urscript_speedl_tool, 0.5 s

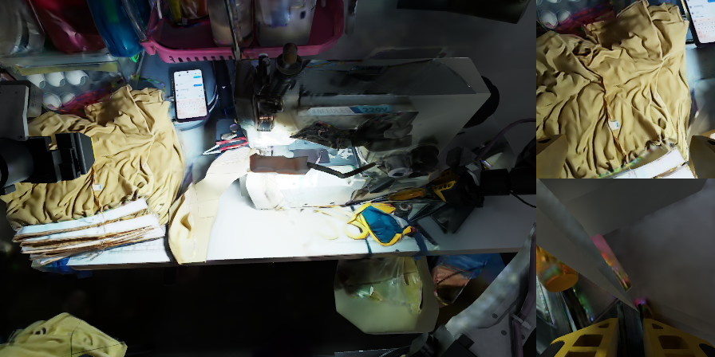R 427 631 347, -65 69 30, 41 0 91, 14. L -323 395 274, -4 70 71, 100 0 6, 80. Camera 649, 2 87 50, 100 -3 0

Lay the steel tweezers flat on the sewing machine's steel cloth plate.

speedl(in_tool([-0.017, 0.001, -0.054, -0.07, -0.03, 0.07]), a=5) # right
rq_move(229) # right
speedl(in_tool([0.000, 0.000, 0.000, 0.00, 0.00, 0.00]), a=5) # left
rq_move(39) # left
